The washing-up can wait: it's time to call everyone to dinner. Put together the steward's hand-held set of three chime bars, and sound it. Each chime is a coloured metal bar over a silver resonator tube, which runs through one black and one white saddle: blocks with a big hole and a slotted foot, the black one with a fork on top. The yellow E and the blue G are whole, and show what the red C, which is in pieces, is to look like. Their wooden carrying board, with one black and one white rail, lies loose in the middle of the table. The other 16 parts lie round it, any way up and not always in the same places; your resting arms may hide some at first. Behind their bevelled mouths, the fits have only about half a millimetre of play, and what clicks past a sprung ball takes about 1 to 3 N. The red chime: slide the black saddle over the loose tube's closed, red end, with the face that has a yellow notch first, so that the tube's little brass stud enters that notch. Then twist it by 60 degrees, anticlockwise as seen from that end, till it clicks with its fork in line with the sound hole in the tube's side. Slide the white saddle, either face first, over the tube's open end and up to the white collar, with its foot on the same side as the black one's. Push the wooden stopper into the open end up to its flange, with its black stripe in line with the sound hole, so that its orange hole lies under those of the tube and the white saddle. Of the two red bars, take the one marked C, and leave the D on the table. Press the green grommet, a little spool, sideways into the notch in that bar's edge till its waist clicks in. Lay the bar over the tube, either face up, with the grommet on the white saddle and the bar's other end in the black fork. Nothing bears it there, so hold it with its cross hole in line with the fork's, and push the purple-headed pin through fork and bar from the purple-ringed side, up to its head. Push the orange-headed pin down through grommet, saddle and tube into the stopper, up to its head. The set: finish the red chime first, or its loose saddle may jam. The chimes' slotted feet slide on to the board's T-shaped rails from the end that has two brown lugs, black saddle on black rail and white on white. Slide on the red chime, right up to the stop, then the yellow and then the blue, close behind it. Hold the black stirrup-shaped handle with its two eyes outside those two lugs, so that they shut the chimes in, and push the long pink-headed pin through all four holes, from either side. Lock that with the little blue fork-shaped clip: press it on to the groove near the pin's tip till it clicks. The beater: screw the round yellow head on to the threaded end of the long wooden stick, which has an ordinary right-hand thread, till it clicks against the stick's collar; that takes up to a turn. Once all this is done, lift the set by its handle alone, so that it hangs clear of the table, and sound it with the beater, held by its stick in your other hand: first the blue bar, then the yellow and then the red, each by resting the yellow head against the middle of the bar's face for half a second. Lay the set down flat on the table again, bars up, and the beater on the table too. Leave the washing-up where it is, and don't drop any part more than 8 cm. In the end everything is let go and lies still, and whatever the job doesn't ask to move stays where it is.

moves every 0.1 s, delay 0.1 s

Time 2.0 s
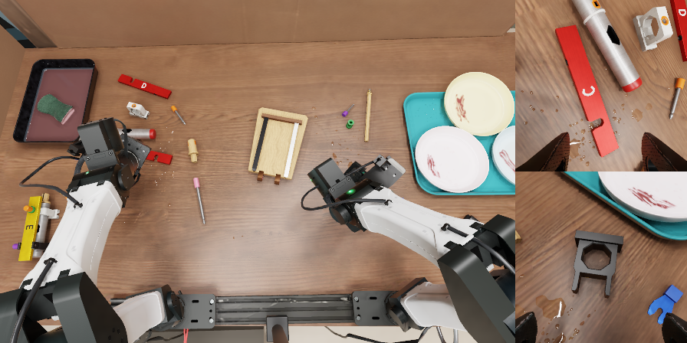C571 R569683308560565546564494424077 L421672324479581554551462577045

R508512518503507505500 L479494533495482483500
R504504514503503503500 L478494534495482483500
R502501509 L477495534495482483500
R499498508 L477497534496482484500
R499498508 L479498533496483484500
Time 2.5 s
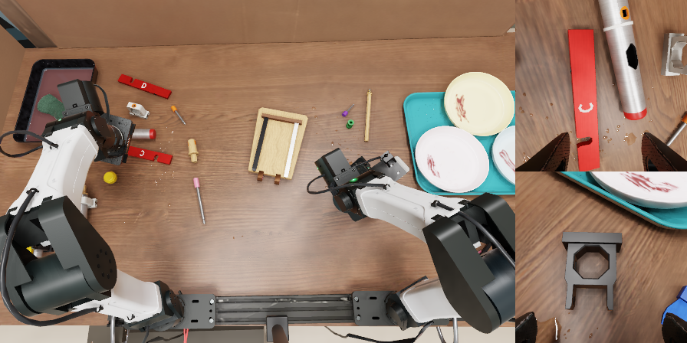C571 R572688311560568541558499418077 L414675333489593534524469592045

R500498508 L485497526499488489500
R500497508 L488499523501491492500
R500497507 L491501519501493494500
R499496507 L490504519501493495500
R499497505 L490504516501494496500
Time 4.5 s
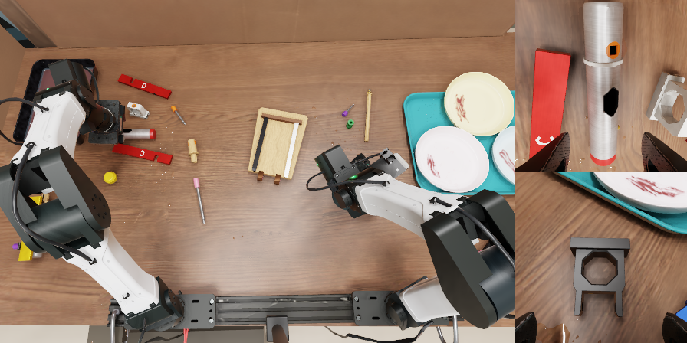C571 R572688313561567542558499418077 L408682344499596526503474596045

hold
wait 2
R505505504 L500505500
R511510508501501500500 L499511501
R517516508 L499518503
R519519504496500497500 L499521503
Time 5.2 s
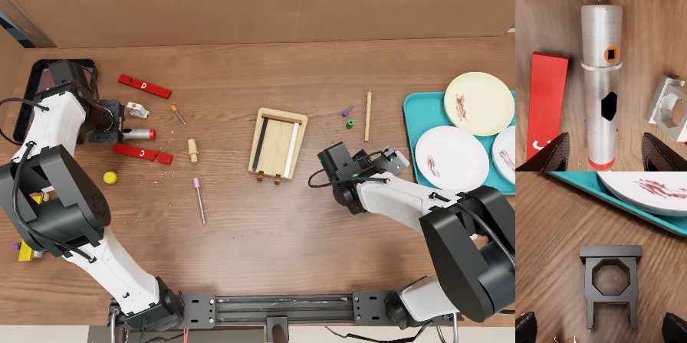C571 R573689316560566545556505417077 L407684345499596527503473596045

R518520499494499497500 L500522501
R514517494493499497500 L502517498
R511515491493498498500 L503517496
R509514491494498499500 L504517496
R509513490494498499500 L504519495
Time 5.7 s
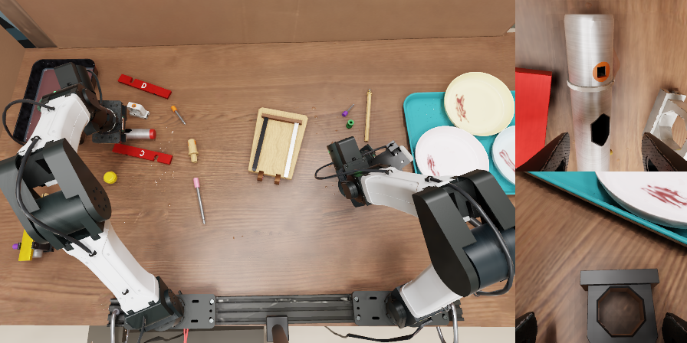C571 R577692321562565545555505417077 L406688348498596528503472596045

R508514489493499499500 L505520494496500499500
R506514489493499499500 L506519494497500499500
R504512489494499500500 L506517495497500499500
R503509490496499501500 L507516495
R502508491496499501500 L507516494497501499500
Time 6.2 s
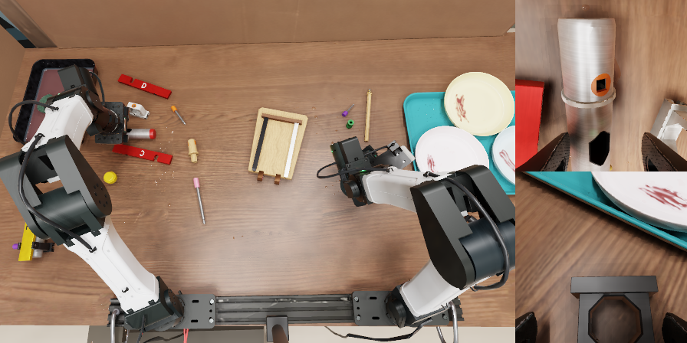C571 R579694321563565543555502417077 L406692349498596528502472596045

R502508490496499501500 L507513494
R502508489495498501500 L507511493
R502507490496499500500 L507510493
R501504494 L507510493497501499500
R500501498 L507510492497501499500
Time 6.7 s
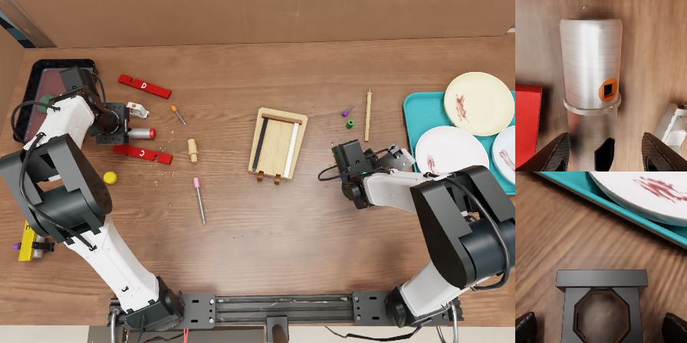C571 R580696319562567542556500417077 L406693349498596528502472596045

L505509493
L504506495
L503503498
L502501499
hold
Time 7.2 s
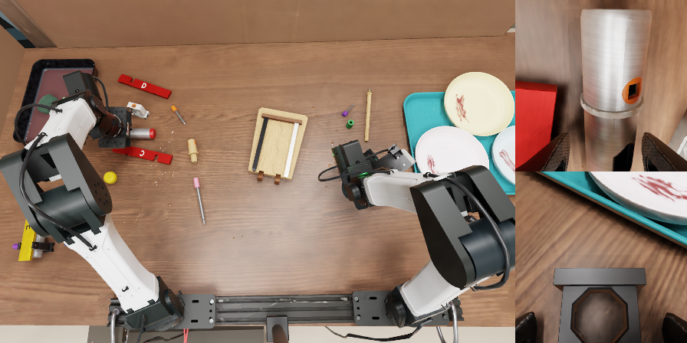C571 R580696319562567541556499417077 L407696347499597526501474597045

hold
hold
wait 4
R500500500500500500460 L500499500500500500460
R500500500500500500460 L500499500500500500460
R500500500500500500460 L500500500500500500473
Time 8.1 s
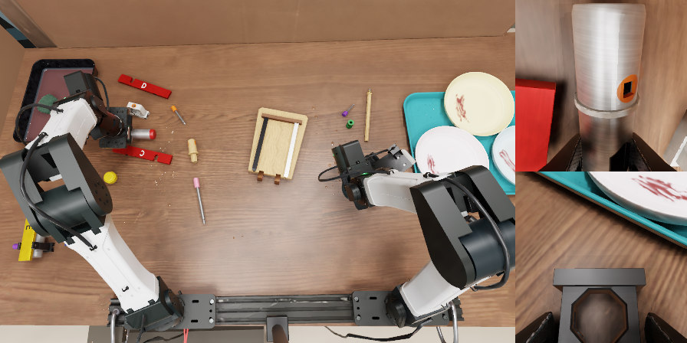C571 R580696319562566542556500417049 L407696347500597526502474597027

R499500500500500501460 L500500500500500500473
R499500500500500501460 L500500500500500500473
R499500500500500501460
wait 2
R499495500
R499489500
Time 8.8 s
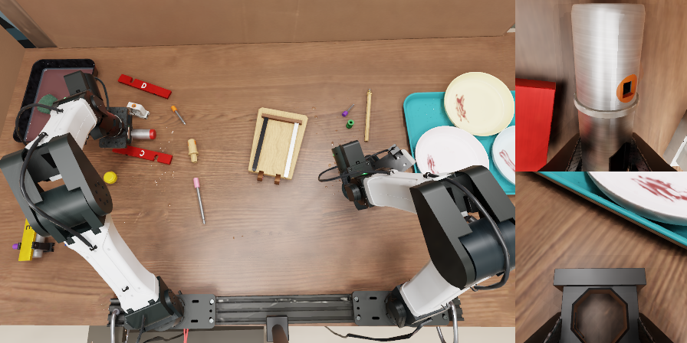C571 R580696318562567541556500417042 L407696347500597526502474597027

R496480500500497498490
R494473501501494496490
R490474499502490491490
R486478496500485486490
R486484491498482482490
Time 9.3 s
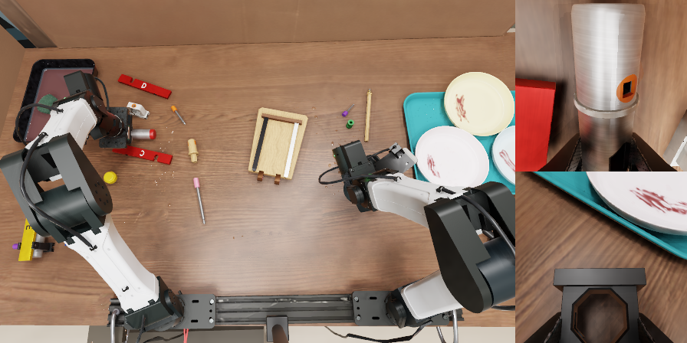C571 R578691316560567544561496421042 L407696347500597526502474597027

R487484491499481480490
R487483492500481479490
R487483492500481478490
R487483492500481477490
R487482492500481477490
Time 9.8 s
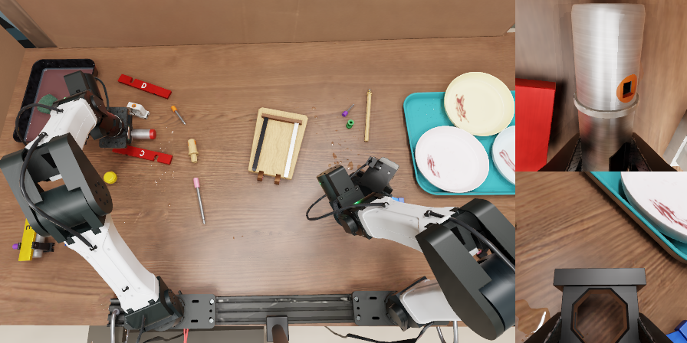C571 R572689310559557557578479441042 L407696347500597526502474597027

R486482492500481477490
R486482492500481477490
R486483491500481478490
R486484490500481478490
R485484490500481478490
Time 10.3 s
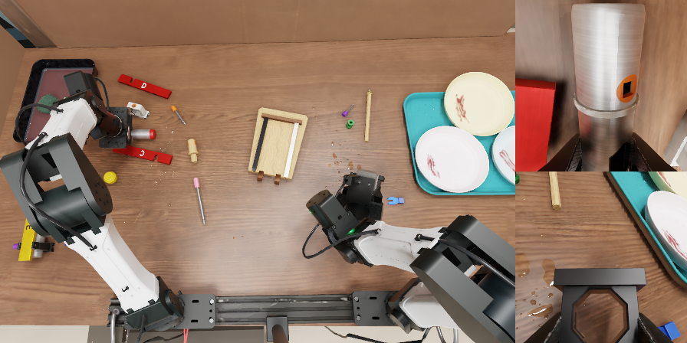C571 R565687305553547571584458465042 L407696347500597526502474597027

R485484491500481477490
R484484491500481478490
R485484490500482478490
R484485489500482478490
R484485489501482479490
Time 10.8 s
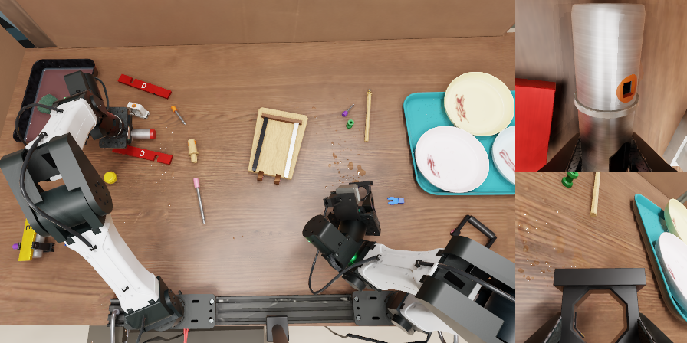C571 R559685300540539583578438491042 L407696347500597526502474597027

R484486489501481479490 L500494500
R484486489500482479490 L500489499
R484487489500482478490 L504480497500502500490
R483487489500482479490 L507471498501503500490
R484488488500481479490 L517468496503508499490
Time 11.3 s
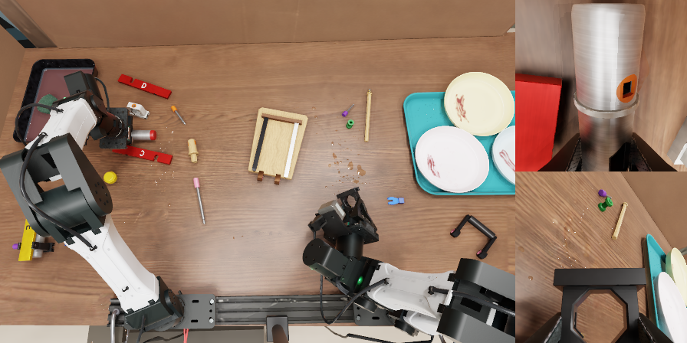C571 R552683294524534591561422514042 L408696345501597523502477597027

R483488488500481480490 L524465497506511498490
R485489489500482480490 L532465493507515497490
R485491489500484481490 L538469490507518496490
R487492492500487485490 L533475491506516496490
R487493492500488487490 L535478490506517496490
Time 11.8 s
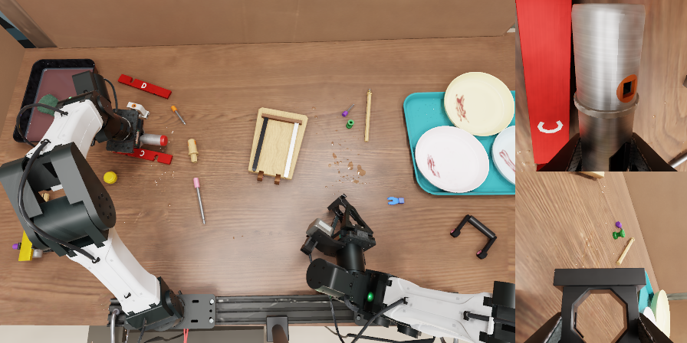C571 R546680289509533594535411528042 L419690340509597523514476596027

R486493492500487488490 L536478489506517495490
R485494491500487489490 L537478489507517495490
R485494491499486488490 L539476489508518495490
R486494490499486487490 L540477488507519495490
R485494490499486489490 L539478489507518495490
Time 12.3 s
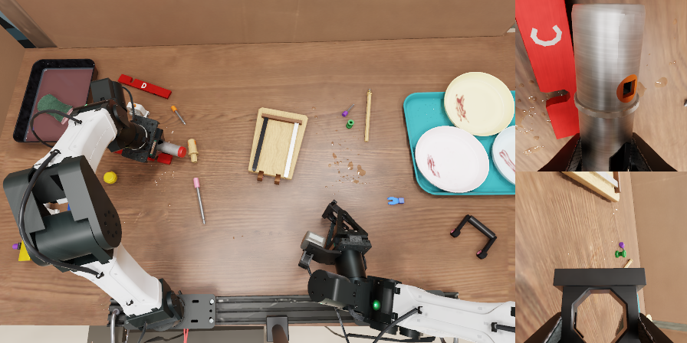C571 R542679286498535594516408535042 L434687334520596521531473591027

R483494490499486489490 L540479489507518494490
R483493490499485489490 L540481486507518493490
R482492491499486489490 L539481487507518493490
R480491490499485490490 L540481487507518493490
R479490490498485489490 L541481487507518493490
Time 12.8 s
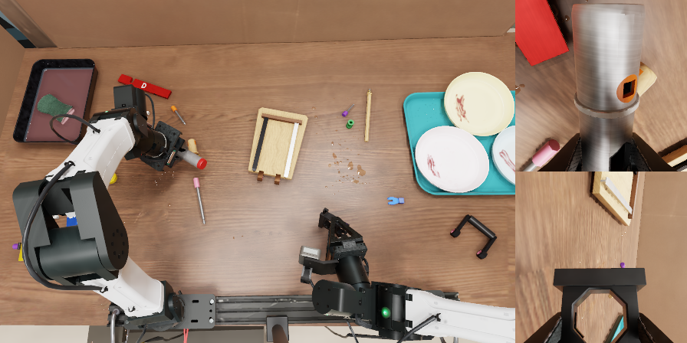C571 R539679282488539591493408539042 L450685327532593518548467581027

R477487490499486491490 L540482486506518493490
R475485490499485492490 L541482486507518493490
R474485490499485492490 L542483486507518493490
R475485490499485493490 L540483486507517493490
R475484489498485492490 L540483487507517492490
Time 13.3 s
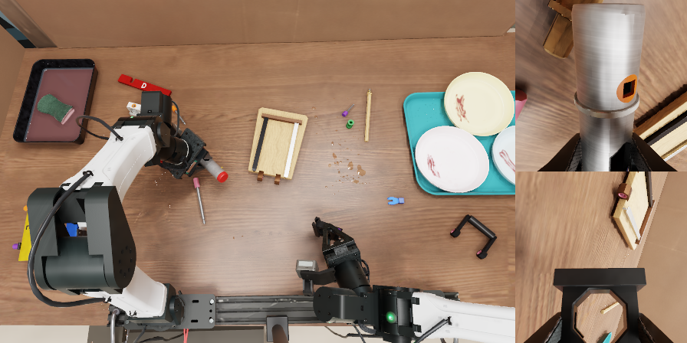C571 R535679278479546586471413539042 L467683321542590512563462568027

R475484489498484492490 L540483487507517492490
R474484489498485493490 L539484488507517492490
R475484489498484492490 L540484488507517491490
R475485488498484491490 L541485487507517491490
R476484488499484493490 L540485487507517491490
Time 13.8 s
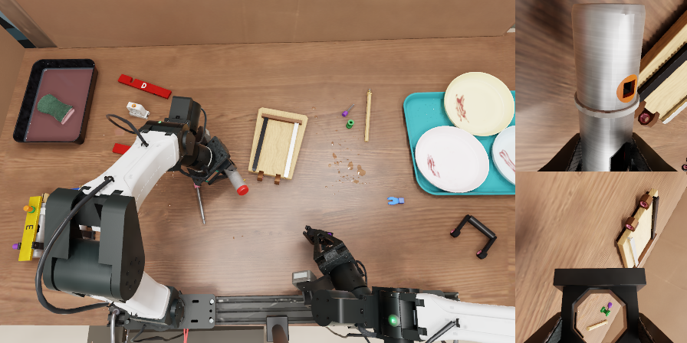C571 R531678274472553580451421536042 L482682314551586503573455552027

R478485493499486495490 L541485486507517491490
R482486498499488495490 L542486486507517490490
R483486501499490496490 L540486486506516491490
R485486505500493498490 L540488485505517491490
R487486506500495501490 L541489485504517490490
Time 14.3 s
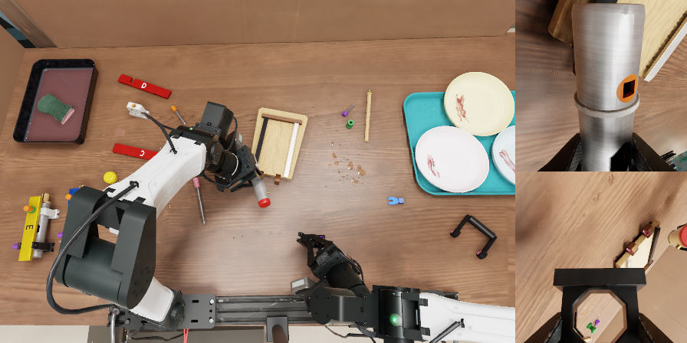C571 R528678272468560574437428531042 L498681307557582495578448533027

R488486507501496502490 L540491487504517490490
R488486505501497503490 L541493488504517490490
R489487503501498503490 L543492490505517490490
R490488502501499503490 L543489492505517490490
R490487503501500504490 L541486496505515490490
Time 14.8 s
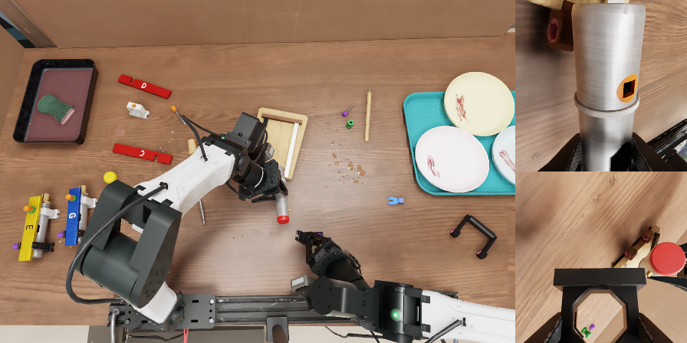C571 R527678273466561572435430529042 L513683298560578482580442516027

R490487503501500504490 L536486500505513490490
R490487503501500504490 L531487501505511490490
R491488503501500504490 L527487502505509491490
R494490502501500503490 L524487503505508492490
R497495501 L521486505504506492490
